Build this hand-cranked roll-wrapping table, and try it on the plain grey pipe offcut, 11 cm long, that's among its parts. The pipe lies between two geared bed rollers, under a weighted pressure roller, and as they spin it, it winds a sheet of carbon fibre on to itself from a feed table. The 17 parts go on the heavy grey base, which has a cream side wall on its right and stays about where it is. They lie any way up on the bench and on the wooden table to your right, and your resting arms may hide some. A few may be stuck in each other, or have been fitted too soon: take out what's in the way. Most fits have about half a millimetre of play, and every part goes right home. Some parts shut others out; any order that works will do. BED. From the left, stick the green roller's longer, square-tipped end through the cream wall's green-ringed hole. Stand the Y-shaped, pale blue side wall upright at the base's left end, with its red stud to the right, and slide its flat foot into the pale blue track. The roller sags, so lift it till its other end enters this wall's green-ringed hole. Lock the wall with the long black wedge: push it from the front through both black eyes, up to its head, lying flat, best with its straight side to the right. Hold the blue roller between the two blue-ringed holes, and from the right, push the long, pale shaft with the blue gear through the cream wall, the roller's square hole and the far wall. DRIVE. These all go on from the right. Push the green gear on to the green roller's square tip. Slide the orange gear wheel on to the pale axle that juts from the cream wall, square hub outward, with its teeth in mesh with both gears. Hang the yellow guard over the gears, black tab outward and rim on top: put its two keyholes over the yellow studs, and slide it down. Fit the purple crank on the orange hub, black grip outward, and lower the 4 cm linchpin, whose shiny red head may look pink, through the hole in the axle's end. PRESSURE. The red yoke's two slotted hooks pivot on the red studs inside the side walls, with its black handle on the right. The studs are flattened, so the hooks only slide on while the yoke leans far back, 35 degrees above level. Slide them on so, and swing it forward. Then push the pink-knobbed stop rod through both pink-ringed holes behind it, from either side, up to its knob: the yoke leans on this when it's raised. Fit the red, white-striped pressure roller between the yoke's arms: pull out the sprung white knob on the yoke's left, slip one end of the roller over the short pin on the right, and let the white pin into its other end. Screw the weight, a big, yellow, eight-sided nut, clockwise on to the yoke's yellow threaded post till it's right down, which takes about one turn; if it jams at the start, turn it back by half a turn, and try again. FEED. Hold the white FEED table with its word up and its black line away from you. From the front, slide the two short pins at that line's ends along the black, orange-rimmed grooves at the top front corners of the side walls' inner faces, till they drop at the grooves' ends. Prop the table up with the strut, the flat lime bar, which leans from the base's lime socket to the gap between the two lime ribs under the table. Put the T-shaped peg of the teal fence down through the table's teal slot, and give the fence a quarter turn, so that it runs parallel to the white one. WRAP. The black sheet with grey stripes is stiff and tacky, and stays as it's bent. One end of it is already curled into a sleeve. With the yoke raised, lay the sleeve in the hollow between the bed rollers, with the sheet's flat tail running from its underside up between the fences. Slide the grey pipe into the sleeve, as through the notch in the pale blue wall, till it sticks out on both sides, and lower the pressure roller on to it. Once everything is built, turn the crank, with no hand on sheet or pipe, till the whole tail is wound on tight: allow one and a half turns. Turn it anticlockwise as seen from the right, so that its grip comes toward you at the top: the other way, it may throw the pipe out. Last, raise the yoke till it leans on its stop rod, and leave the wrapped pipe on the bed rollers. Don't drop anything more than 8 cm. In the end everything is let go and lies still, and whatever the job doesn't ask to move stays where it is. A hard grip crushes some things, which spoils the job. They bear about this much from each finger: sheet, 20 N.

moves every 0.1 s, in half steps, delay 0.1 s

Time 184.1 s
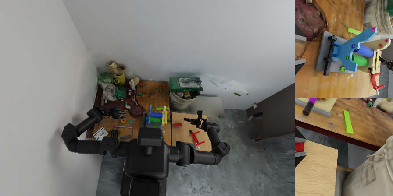C562 R609835365436562546577557529015e631754271 L453803363577563509511500401030e376730289

R485488492525474502490e495514489
R480486496525476502490
R475486498525474502490
R470488496525474502490
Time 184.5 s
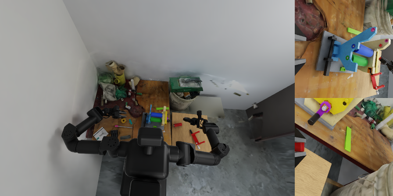C562 R605832364427553543568549555015e630756270 L453803363577563509511500401030e376730289

R462486500526474503490
R458486500526474503490
R453486502525474502490
R448484502525474502490
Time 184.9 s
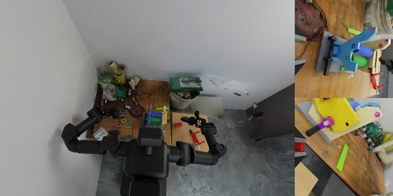C562 R596829364418544537554538575015e628761271 L453803363577563509511500401030e376730289

R442482503528474503490
R439484502528474503490
R437484503526474503490
R438482504526474503490
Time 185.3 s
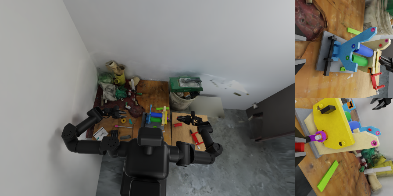C562 R583825364411536528537522590015e625766273 L453803363577563509511500401030e376730289

R462490504514486502490
R469490505513488500490
R464490503518484501490
R460488503517484503490
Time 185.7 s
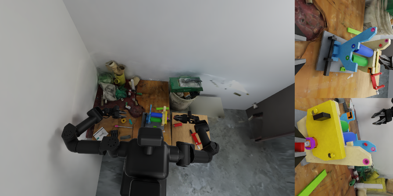C562 R574822365407531520524509597015e621770276 L453803363577563509511500401030e376730289

R478496501507492501490
R486496502506492499490
R482494499509490500490
R479494503509492500490e485516505
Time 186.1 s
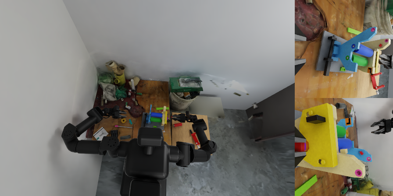C562 R570821365406530516518504598015e619772278 L453803363577563509511500401030e376730289

R485498500506494499490
R487494501505496502490
R489496501505496502490
R487496501504496500490
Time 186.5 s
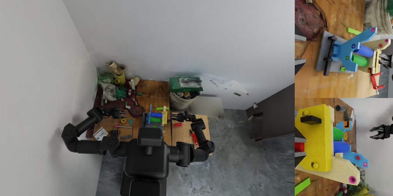C562 R567820365405529514514500599015e617774279 L453803363577563509511500401030e376730289

R487498501504494500490
R491498500504496500490
hold
hold
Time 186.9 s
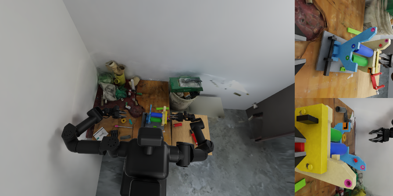C562 R565820365405528512512497599015e616775280 L453803363577563509511500401030e376730289

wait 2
R497500499498498501490
R494500501496498502490
R493508503
R496516502
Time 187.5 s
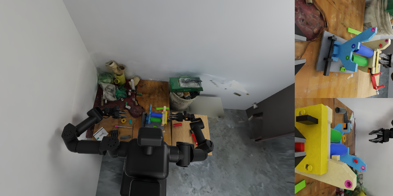C562 R565820365405528511511499599015e615776281 L453803363577563509511500401030e376730289

R498518501
R499512503
R499508503
R499508503
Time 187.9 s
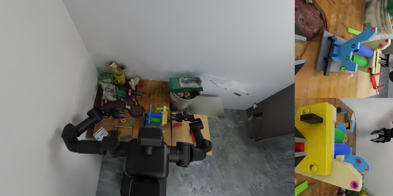C562 R565823365405528511511499599015e614777282 L453803363577563509511500401030e376730289

R500512500
R500514500
R502516499
R503516501
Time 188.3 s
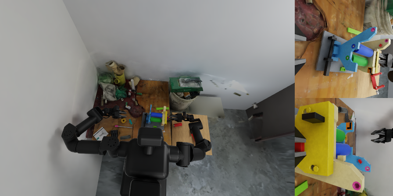C562 R564825365404528511511499599015e612778283 L453803363577563509511500401030e376730289

R503514501
R501514502
R501514502
R501512502
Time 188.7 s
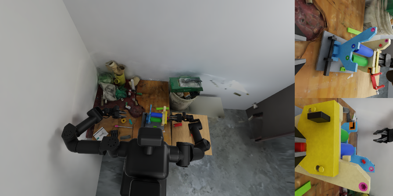C562 R564828365405528511511499599015e611779284 L453803363577563509511500401030e376730289

R501506502
hold
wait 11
R502502499500500500514 L479522492501504506508
R502500499500500500513 L460544485500508513508
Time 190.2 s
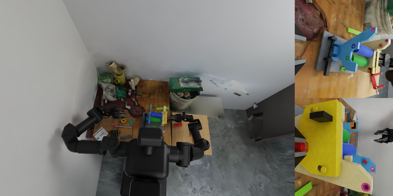C562 R564829365405528510511499599017e610779284 L452804362576564508510501400032e376730289

R500498500500500500511 L452554483498506514505
R498496501 L453552484500506513500
L451554481498508514500
L456552481498506514500
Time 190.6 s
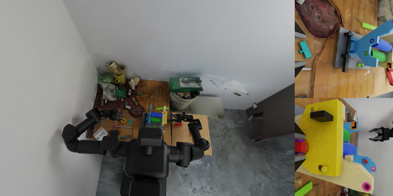C562 R564829365405528511511499599028e610779284 L442815359569572504504501400037e376731289

L457552483500506513500
L454554482500508513500
L454552482498506514500
L454552482498506514500
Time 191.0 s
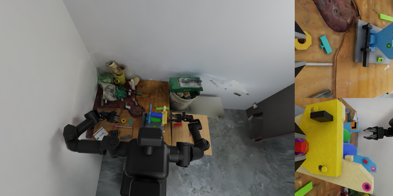C562 R564829365405528510511499599028e610779284 L433825356562579501499502400037e376732290

L454554482498508514500
L454552482498508514500
R522494496 L454552482500508513500
R544488495 L453554480500506515500
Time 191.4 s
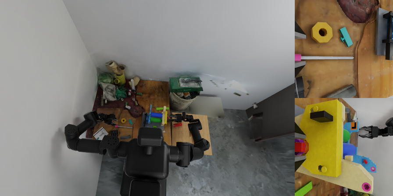C562 R565828365404527510510499600028e611779284 L423835353553585497493501400037e377734292

R552488498 L456552481498506514500
R539490499508500483500 L477528489499504507500
R531494501515498471500 L492510497
R522496499518494467500
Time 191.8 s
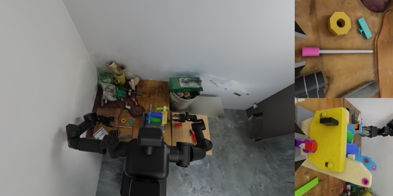C562 R575826365408537512509492599028e615775283 L418841350548588496490501400037e377735293

R510504498517494466500
R508502494517494466527
R513502490516492468527
R519502484516486468518
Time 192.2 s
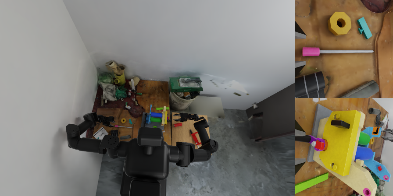C562 R577826365419557514501478597051e622768279 L418842350548588496490500400037e377735293

R525502482517484470500
R528500480516482473500
R531502477513478472500
R532500474513476472500
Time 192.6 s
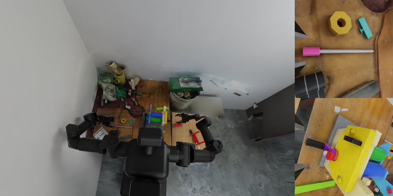C562 R583827360432572511482468593055e627762277 L418842350548588496490500400037e377735293

R532500474512474474500
R531502472511474475500
R529502473511474475500
R529502473509472476500
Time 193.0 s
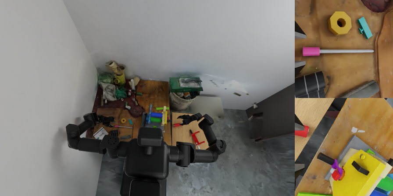C562 R590827355445583506458467584055e630757276 L418842350548588496490500400037e377735293

R531502472507470477500
R531500472506470475500
R531500472504470476500
R529500471502470477500
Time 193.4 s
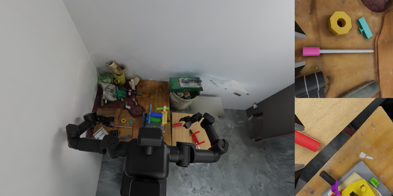C562 R597828348460592499435473571055e631753276 L418842350548588496490500400037e377735293

R529500471501470478500
R529498471499468478500
R527498472497468479500
R527500472494468478500
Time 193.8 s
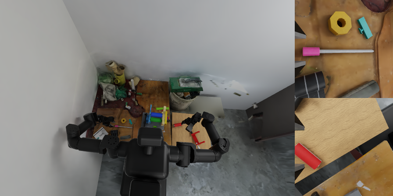C562 R603828342477597491417486554055e632751277 L418842350548588496490500400037e377735293

R528500474493470479500
R526506475493470481500
R529512473493468479500
R531518472491468480500
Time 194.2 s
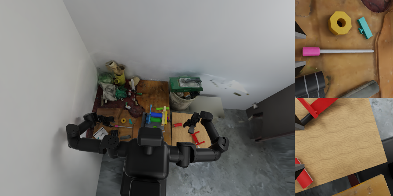C562 R610828336497598482406503533055e631751280 L418842350548588496490500400037e377735293

R531522472491470480500
R535532471489472481500
R537538470487470482500
R538546472486470480500
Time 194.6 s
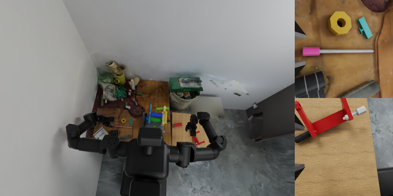C562 R619834329516596475402519510055e630754282 L418842350548588496490500400037e377735293

R538550473486472480500
R521532484490484489500e496498520
R519528484491486491500e499492518
R535528486493480485500
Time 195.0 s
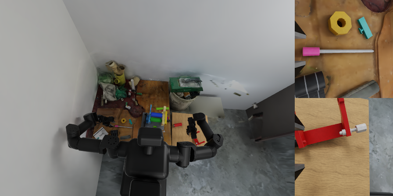C562 R626842325531591472405531493055e627757286 L418842350548588496490500400037e377735293

R525534482490482489500
R508522488493492494500
R507518490496494495500
R513518490495490494500e501494511
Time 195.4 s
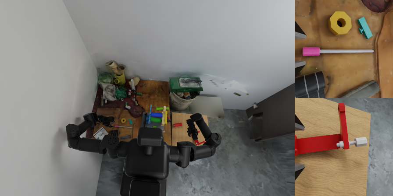C562 R630846323540587472408536483055e626758288 L418842350548588496490500400037e377735293

R509520487496490495500e501490513
R513512494497492495500
R509510496497494495500
R505510496497496497500
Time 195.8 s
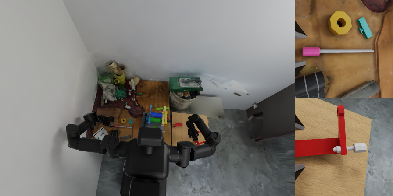C562 R633849321545585472411539477055e626758289 L418842350548588496490500400037e377735293

R502510495497496497500
R505510496498496496500e502490510
R505510496498494496500e503486512
R510504498498494496500
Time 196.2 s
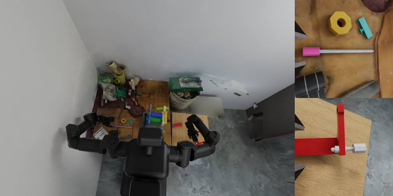C562 R634851320547583472413541473055e626758290 L418842350548588496490500400037e377735293

hold
hold
hold
hold
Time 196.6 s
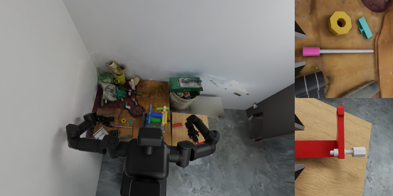C562 R634852320548583472413541472055e626757291 L418842350548588496490500400037e377735294

R507512490499498498500 L507512497499500503500
R511522482 L513522494500498504500
R509524476497498497500 L515524491500500504500
R508520479 L512520492
R504514485e501494506 L509512496
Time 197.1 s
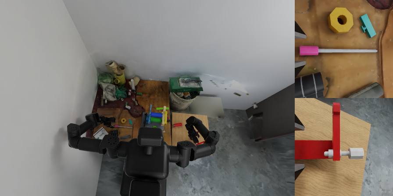C562 R637856316550582472414543471055e626758290 L420846349545589496491500400037e377736295

R504512489e502490510 L505510497
R510508498 L504510498
R508508498 L504510498
R505510497 L504508498
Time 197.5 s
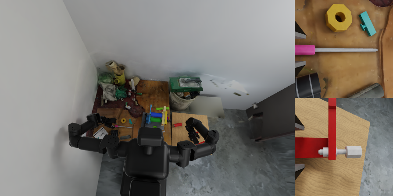C562 R638858315550582471414542471055e626757291 L421848349545589496491500400037e378737296

R503512497 L504508498
R504512494 L504508498
R504510494 L502508499
R501506497498500501463e500494509 L500504500499498503468
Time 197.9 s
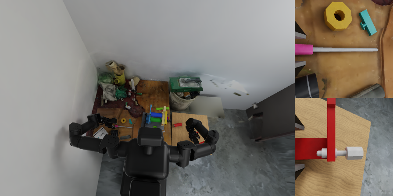C562 R639859314550582472414542471055e626757291 L422849349545589496490500400037e378737297

R497504499498500501463e500494509 L500502500499498503468
R499500503500500500475 L503498501500500500480
R498500501500500500484 L501498502502500499489
R498500501500500500484 L501498502502500499489
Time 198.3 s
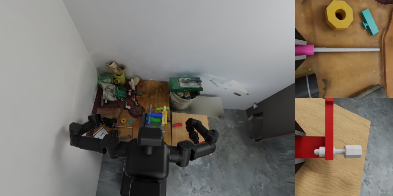C562 R639860314550582471414542470035e626757292 L422850349544589496491500400017e378737297

R498500501500500500484 L498498501500500500489
R500500500
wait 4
R497474503 L501474502
R494446505504500500490 L504448505
R470434536521504501490 L522428534
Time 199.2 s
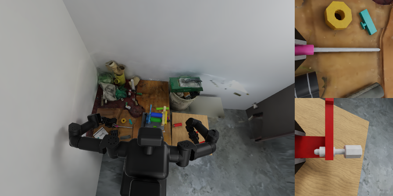C562 R638855314550582471414542471035e627754290 L421845349544590495491499400017e378736296

R446434558533506505490 L537422556503502497490
R433436569538506506490 L547418568502502495490
R435436568538506506490 L545420569
R432436567538506506490 L551418571503504497490
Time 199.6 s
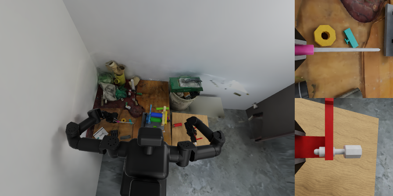C562 R625842327546588491411545487035e632747285 L429830360545589494491498400017e378734296

R430434568538508506490 L551416571505504496490
R431434565536510507490 L548418570
R430432563536510510490 L547418568503502497490
R430432559534512511490 L549418568
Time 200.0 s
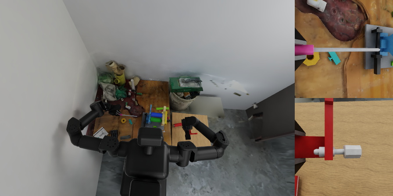C562 R610829341541591512409541505035e634742282 L438813373547588494489499401017e380733304

R431432556534516511490 L546418571501502497490
R431434556533516513490 L546418571502502495490e524506553
R430434554533516513490 L545418569e528508551
R430434553534516515490 L546422567501502497490
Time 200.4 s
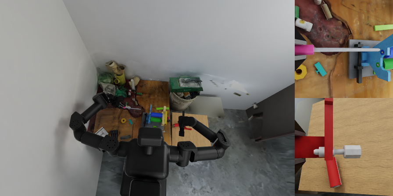C562 R597815352536589528408529526035e634741283 L447797387549587494489499401017e385732314

R427434552530516517490 L547420568
R440440541525518515490 L527450545
R445448534521516517490 L509482515
R457458527516512515490
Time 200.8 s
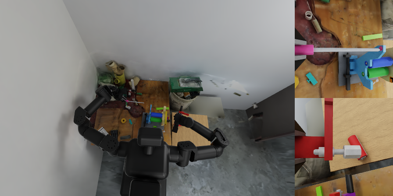C562 R584804361530587540410512542035e632744286 L453787395550587494487500401017e389732321

R455460527517514517490
R448460531520520519490
R459472521513514514490
R456484520512512516490
